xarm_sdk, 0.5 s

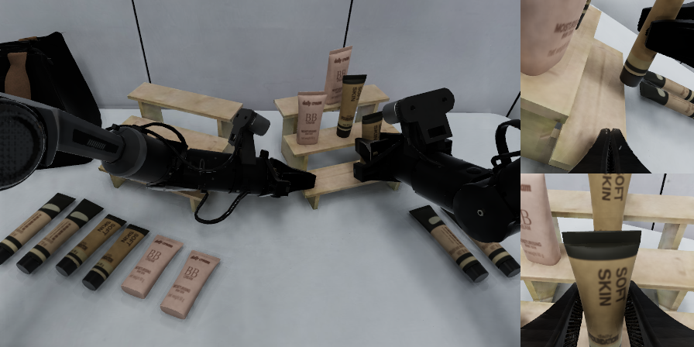R 450 -186 114, 88 35 -33, 38 -93 2, 28. L 434 -95 54, 18 -94 -28, -83 -30 47, 0. Camera 29 -13 439, 74 -2 -68, -1 -100 1
right.set_servo_cartesian([450.5, -185.8, 113.8, 177.1, -70.7, 24.8])
right.set_gripper_position(234)
left.set_servo_cartesian([433.8, -94.9, 53.9, 120.3, -56.7, -15.1])
left.set_gripper_position(0)

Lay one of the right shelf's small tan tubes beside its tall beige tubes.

right.set_servo_cartesian([413.6, -210.9, 95.5, 176.2, -41.5, 22.6])
right.set_gripper_position(0)
left.set_servo_cartesian([433.6, -93.0, 43.2, 122.6, -55.7, -16.5])
